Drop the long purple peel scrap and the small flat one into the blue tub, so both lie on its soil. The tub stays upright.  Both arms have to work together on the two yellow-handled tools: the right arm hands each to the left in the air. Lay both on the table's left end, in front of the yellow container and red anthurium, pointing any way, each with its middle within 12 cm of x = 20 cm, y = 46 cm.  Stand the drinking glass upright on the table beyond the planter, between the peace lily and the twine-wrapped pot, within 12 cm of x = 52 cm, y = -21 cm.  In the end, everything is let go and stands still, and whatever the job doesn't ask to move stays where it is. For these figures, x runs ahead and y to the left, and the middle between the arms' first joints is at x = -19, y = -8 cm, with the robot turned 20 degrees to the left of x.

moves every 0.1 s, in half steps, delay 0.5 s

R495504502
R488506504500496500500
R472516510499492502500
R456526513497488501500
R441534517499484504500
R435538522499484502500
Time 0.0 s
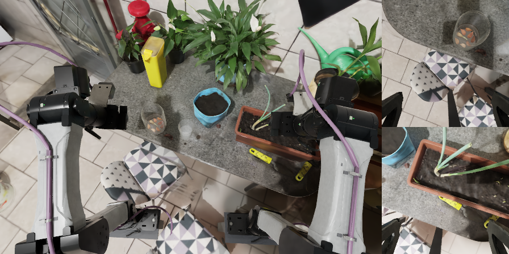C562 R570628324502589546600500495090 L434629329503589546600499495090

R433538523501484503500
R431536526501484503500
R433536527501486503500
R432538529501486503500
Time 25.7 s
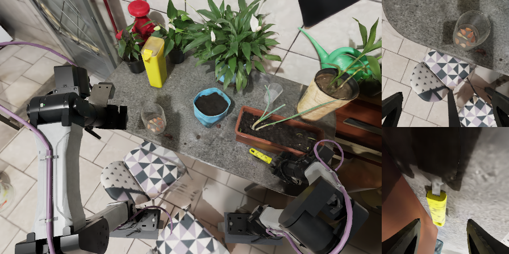C562 R585695312478588543448526419047 L434629329503589546600499495090

R510514517504504495500
R509512516507502494500
R508510518506500496500
R507508516506500496500
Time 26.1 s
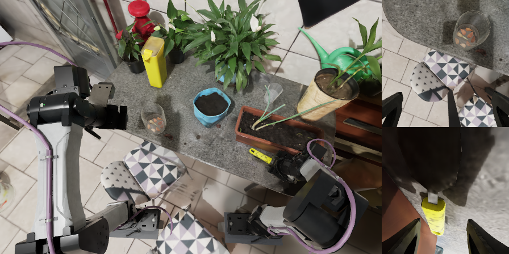C562 R585699315479588542447525419047 L434629329503589546600499495090

R505504515506500496500
R504500510506500496500
R503500508
R504500506503500497464
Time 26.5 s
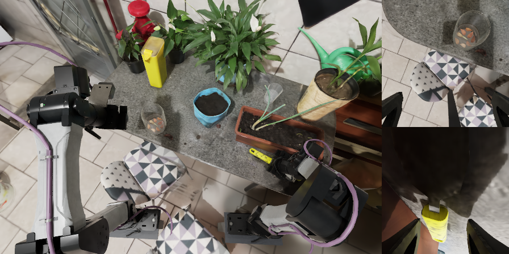C562 R585701316479588543446526420047 L434629329503589546600499495090

R505500504503500497464
R503500503503500499481
R503500503503500499485
R504500501503500499485
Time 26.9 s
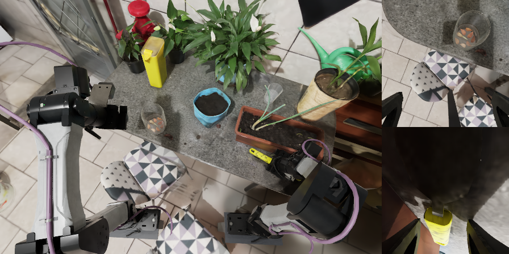C562 R585702318480588544446528420047 L434629329503589546600499495090

R504500501501500498485
hold
hold
hold
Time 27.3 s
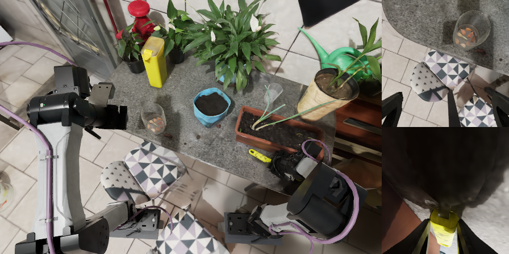C562 R585702318480587545447529420027 L434629329503589546600499495090

R500494500 L506502500500504500500
R498490499 L513504501500506500500
R488476493497496501490 L531510504503516499500
R478462489495492502490 L548518504503524499500
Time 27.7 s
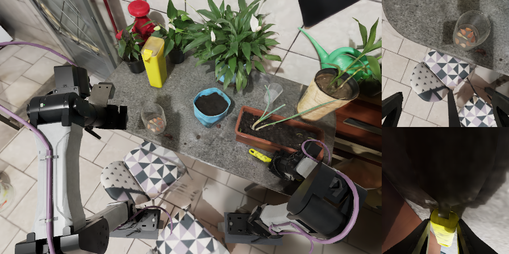C562 R585702318481587545447529421027 L434629329503589546600499495090

R461444484491486501490 L566522507505534498500
R453432483491482501490 L579520508508540497500
R443426481488480502490 L582516509510542496492
R437426475486478503490 L584516510512544496492
R451446476488484504490 L561508509510532496495
R451444476488484502490 L556506510510530496493
R448438479488484502490 L556506510510530496493
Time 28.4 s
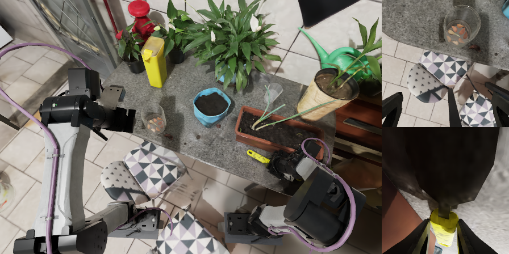C562 R580697316477588541450526417027 L443633329510590543598499481090

R448430486491482501490 L558510506510530497500
R447422492494482500490 L561512503508530497493
R446424489492482499490 L559512504510530496493
R440422489491482501490 L561512505510530496500
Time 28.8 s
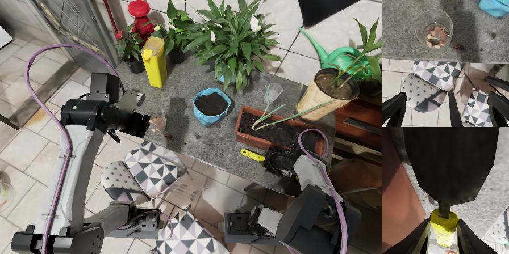C562 R572689314473589535458522412027 L453636330518588543593498464079

R438422494492480499490 L563514504510532496494
R438422499492478499490 L569512504510534496494
R451434500494482500490 L561512505509530495500
R452444507494480500490 L566518503508532497493
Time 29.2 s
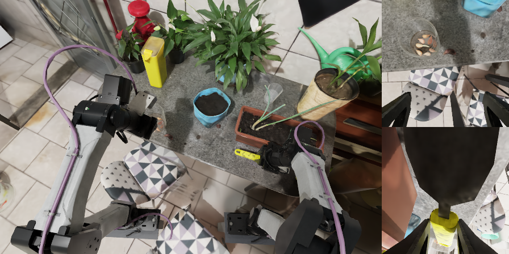C562 R563679315469590529470520407027 L462639331524587542587499451069

R447456513491476501490 L574524504508536497493
R437462529493470501490 L584530499508540497492
R435466539497468501490 L588530501510542496500
R437474544501468503490 L586530500510540496500
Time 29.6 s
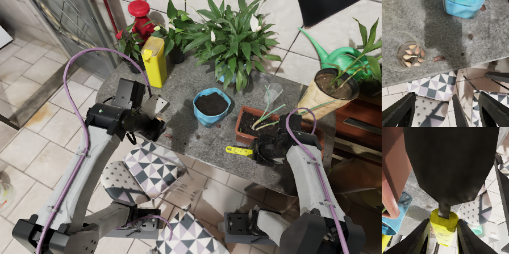C562 R552668317465591524484520403027 L471642331531586540578501438063

R436480548503464503490 L587530503513540494500
R440486547504466506490 L581530502513538494500
R444488542504468506490 L572526503511534494500
R452488533504472506490 L561520503511530494500
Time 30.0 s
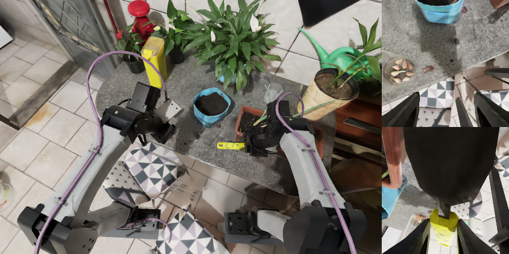C562 R543663322462591516498517401027 L482646330538585536566503425052

R468484522505480504490 L543512504509522493500
R472486517505482504490 L536512501507520494500
R475486514505484504490 L532512500504518495500
R474488516505484504490 L533514498504518495500
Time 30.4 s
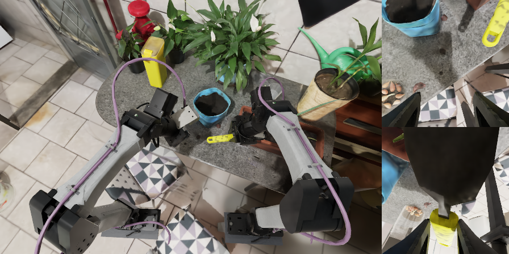C562 R534664331459591509514516402027 L493652329544584532551506414052

R475488514504486506490 L531514497502516494500
R477488514504486506490 L527514496502514494500
R480486513505488504490 L525510497501512496500
R480486513505488504490 L526512495501512496500
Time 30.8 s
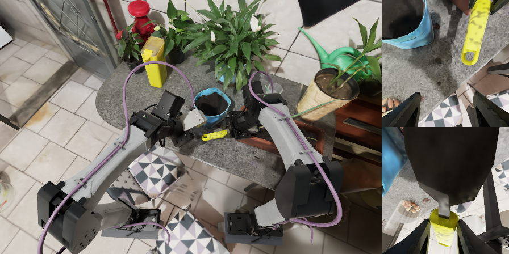C562 R530664334458590507522518404027 L498653330548582531544509411052

R478486513505488504490 L526512495501514496500
R480486512505490504490 L523512496501512496500
R484484509505492504490 L517510496500510496500
R487484506503494503490 L513508494500508496500
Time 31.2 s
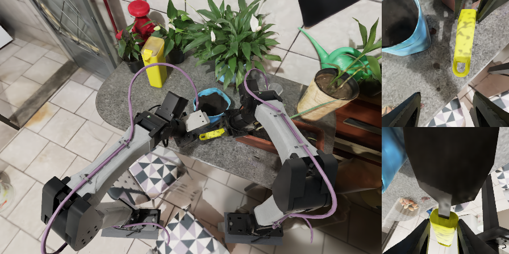C562 R527665336457590505527518405027 L501655330550581530540510409052

R490482504503496503490 L513506494499506497500
R490482504503496503490 L510506496499506497500
R490484503503496503490 L510504496499506497500
R493486501 L509504495
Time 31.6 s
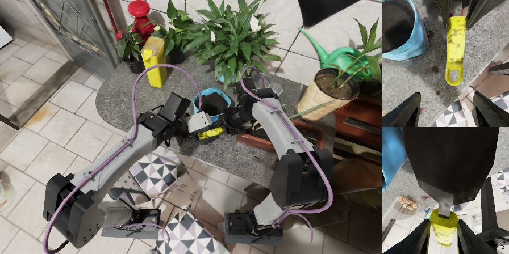C562 R526666338457590504530518406027 L503656330551581529537510408052

R495492496 L506502496
R498496495 L503502497
R500498496
hold
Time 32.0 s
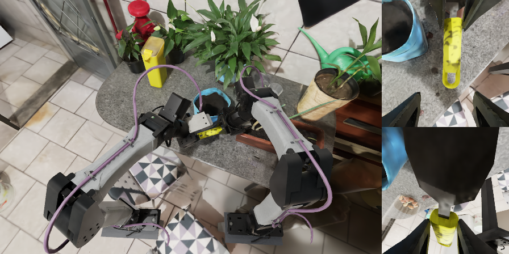C562 R525665339456590505530520407027 L503656330551581529536510407052

hold
hold
hold
L502506501
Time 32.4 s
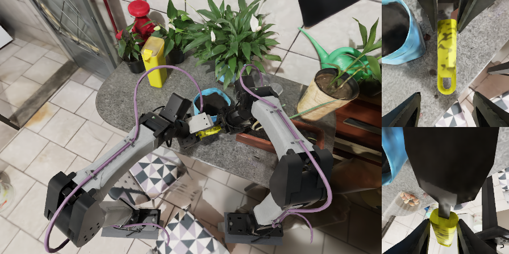C562 R524664338455589505531520407027 L504656330553580528534510406052

L504508501
L510516506
L514520508
L512516509
L510514508
L508510512
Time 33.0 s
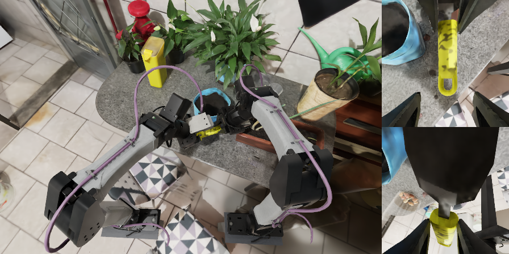C562 R524664338455589504531520407027 L504657330553581527534509406052

L510512513
L509512510
L507512509
L506512511
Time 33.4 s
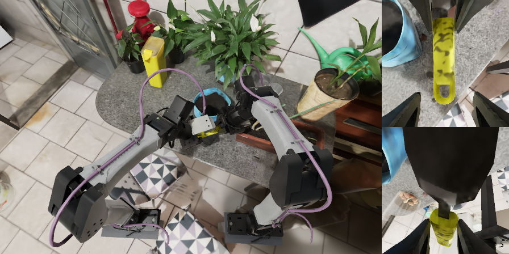C562 R524664338455589504531520407027 L506661330553581526532509406052

L504508510
L503508510
L501502509
L499500508
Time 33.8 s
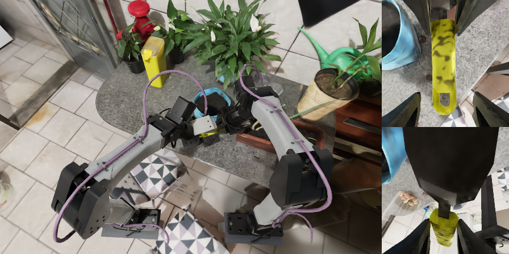C562 R524664338455589504531520407027 L508663331553581526532509406052

L497500507500494500460
L496500505500494500460
L496500505500494500478
L497500503500496500486
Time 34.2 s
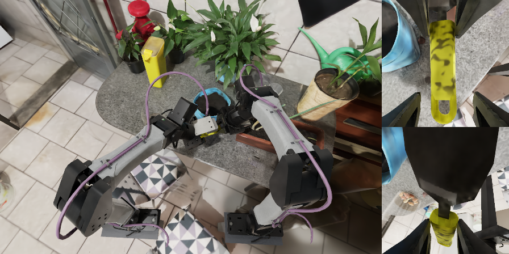C562 R524664338455589504531520407027 L509664331554580526532509406052

L497500503500496500486
L497500503500496500486
L497500503
hold
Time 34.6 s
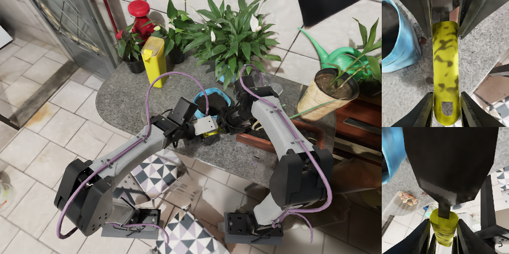C562 R524664338456590504532520407027 L509664332554580526532509406027

hold
hold
R500500500499502502520
R500500500499502502520
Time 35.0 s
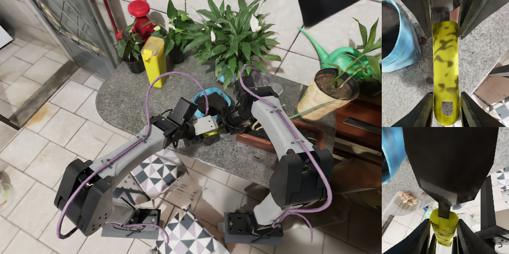C562 R524664338456590504532521408027 L509664332554580527533509406027

R498500499499500502515
L504494500
L504494500
L504492500
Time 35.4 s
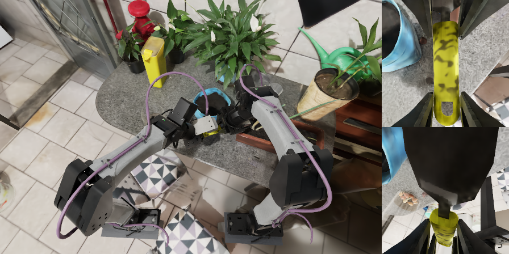C562 R524664338456589505532521408030 L509664332553580527534509406026

R505496498 L504494500
R508490497 L504494500
R515472495 L504494500
R525460493501496498500 L504494500
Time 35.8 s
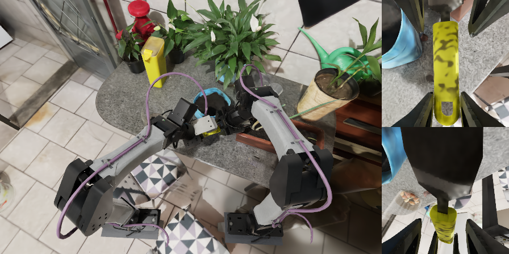C562 R524664338455589505531521407045 L508665332552581528536509407026

R543458483504494495500 L498494499
R556462473507492492500 L494496498
R572478460511488489500 L483498500500496500490
R581490455514486486500 L472500500499492502490
R587508449513484484500 L456496508497478503490
R588520447511482483500 L443494518496468505490
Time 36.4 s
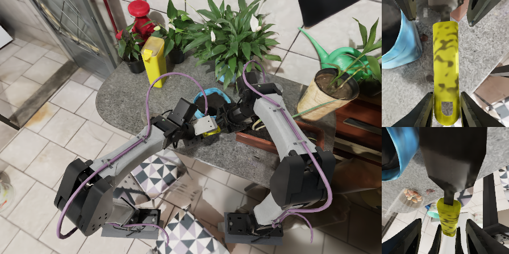C562 R526659340455589507531523408045 L508665332552581527535509407026

R589524449512482481500 L432490531494456509490
R587526451514482482500 L425488541492450510490
R587526451514482480500 L419486547493448508490
R584524452514482480500 L418480553495448507490
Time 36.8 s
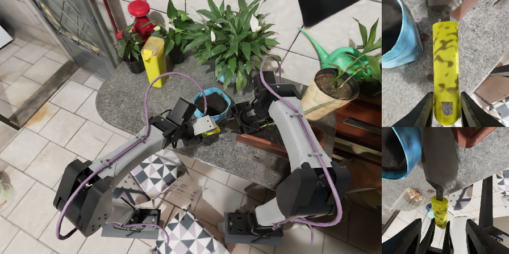C562 R537654335457589513534530411045 L506665332552581528536509407026

R583526454513482477500 L415486550498450506490
R582528455513482477500 L413490545496454505490
R582530455512484475500 L410492542496458505490
R582530455512484475500 L408488541499460504490
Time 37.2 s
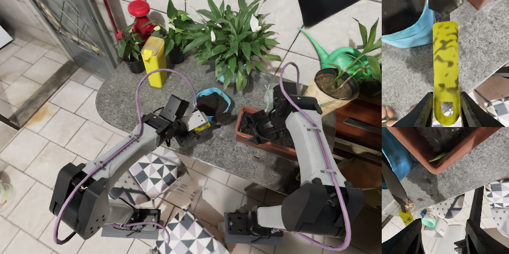C562 R551656328462591518540533414045 L496664337542584534554507416026

R582532455513484473500 L410488537499462502490
R581534455514484471500 L409490533500464500490
R580540457513486468500 L409488528502466501490
R579542458513486468500 L409484528503468499490
